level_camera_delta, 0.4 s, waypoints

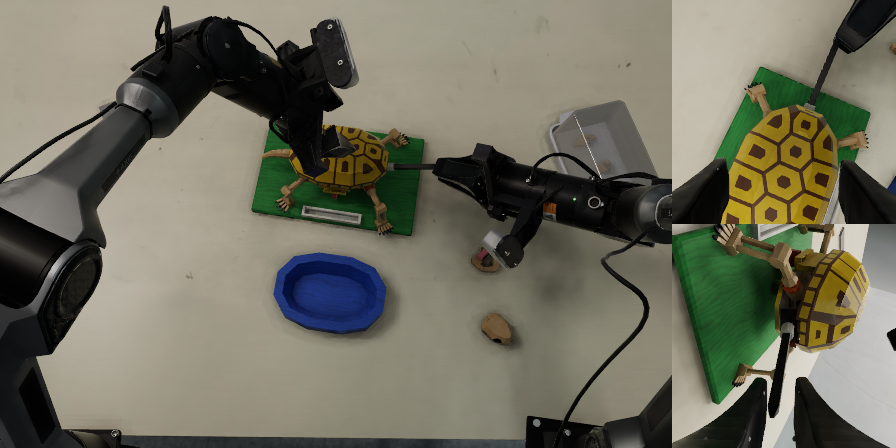R 128 778 337, -81 42 41, -42 -90 8, 17. L -7 716 371, 56 82 8, 22 -5 -97, 59. Camera 865, -1 94 33, 100 1 0

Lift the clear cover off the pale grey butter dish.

R500495497500500501501 L500500500500500500501
